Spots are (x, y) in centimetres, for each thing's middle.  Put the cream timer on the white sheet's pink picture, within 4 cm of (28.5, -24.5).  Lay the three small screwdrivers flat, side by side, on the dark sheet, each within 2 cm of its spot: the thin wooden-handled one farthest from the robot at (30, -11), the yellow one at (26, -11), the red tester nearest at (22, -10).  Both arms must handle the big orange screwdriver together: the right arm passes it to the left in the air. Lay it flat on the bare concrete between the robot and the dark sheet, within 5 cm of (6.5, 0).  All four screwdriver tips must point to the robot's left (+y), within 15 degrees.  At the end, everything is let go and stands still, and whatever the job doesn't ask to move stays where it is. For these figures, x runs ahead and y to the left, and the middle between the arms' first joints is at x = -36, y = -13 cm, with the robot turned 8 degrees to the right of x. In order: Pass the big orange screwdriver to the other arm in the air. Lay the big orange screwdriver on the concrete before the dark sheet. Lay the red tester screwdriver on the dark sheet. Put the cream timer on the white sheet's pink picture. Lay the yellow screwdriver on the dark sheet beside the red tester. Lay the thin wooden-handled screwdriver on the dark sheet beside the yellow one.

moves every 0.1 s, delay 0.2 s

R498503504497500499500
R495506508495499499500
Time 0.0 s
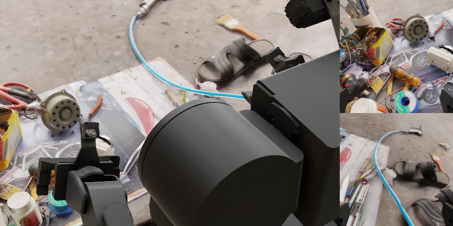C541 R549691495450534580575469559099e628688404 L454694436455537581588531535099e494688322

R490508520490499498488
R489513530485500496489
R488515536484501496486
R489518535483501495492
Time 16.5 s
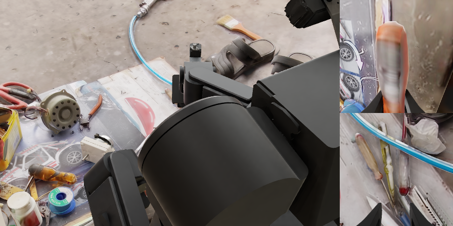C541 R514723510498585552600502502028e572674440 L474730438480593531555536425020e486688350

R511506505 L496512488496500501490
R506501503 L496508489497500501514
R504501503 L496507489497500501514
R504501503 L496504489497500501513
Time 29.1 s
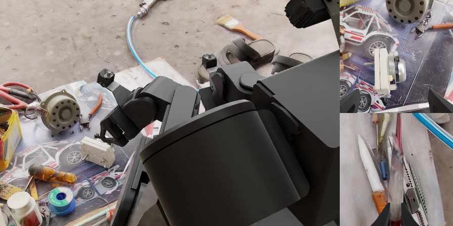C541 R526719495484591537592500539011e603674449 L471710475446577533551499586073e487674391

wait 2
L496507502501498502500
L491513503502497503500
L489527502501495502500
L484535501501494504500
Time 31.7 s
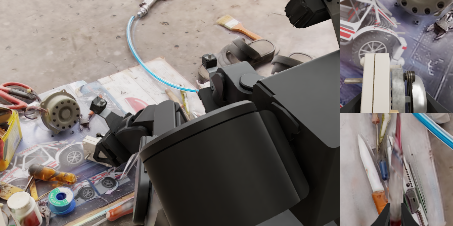C541 R526719495484591537592500539011e603674449 L464729479440574530544499590054e493673396

L507490512501514502500
L511497515501518502500e483498495
L514501515500519502500e483496498
L512499517500519503500
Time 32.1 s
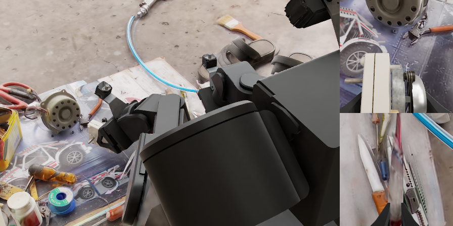C541 R526719495484591537592500539011e603674449 L468724485446573542560498580054e489672395

L509494521501519502500
L510493523501519502500
L508494520501518502500
L508498518500517502500
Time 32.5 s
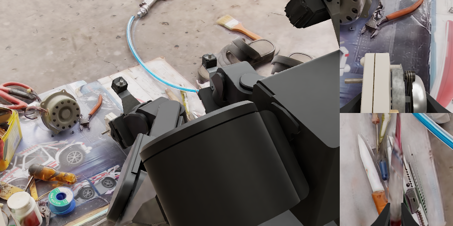C541 R526719495484591537592500539011e603674449 L476724493460572556580498559054e485670395

L507500517500517502500
L507501517499518502500
L505499518500517503500
L503499518500517503500
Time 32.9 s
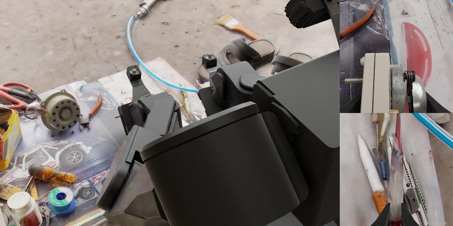C541 R526719495484591537592500539011e603674449 L484724501478572566594497535054e482666398

L501505517499513502500
L499510515499508502500
L498516511498503501500
L505517509
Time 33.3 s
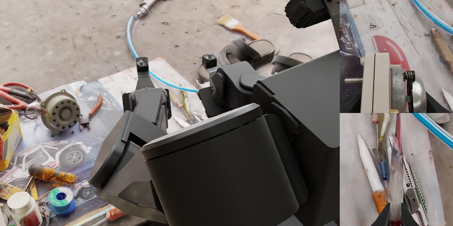C541 R526719495484591537592500539011e603674449 L483725508489571570599499516054e481660404

L505513504
L501509500
L498504499
hold
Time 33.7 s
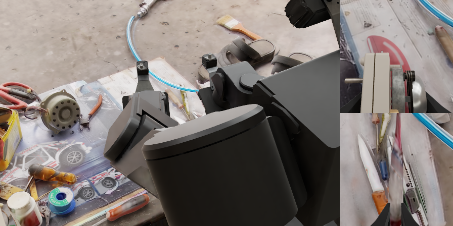C541 R526719495484591537592500539011e603674449 L485730510491572569599499514054e486655410

L502500501500500500524
L502500501500500500524
L503500501500500500517
L505500501
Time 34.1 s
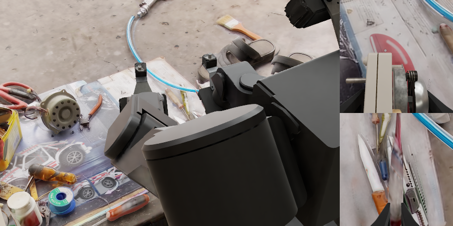C541 R526719495484591537592500539011e603674449 L484730510490572569599500515075e486655411

L504500500
hold
hold
L500494498
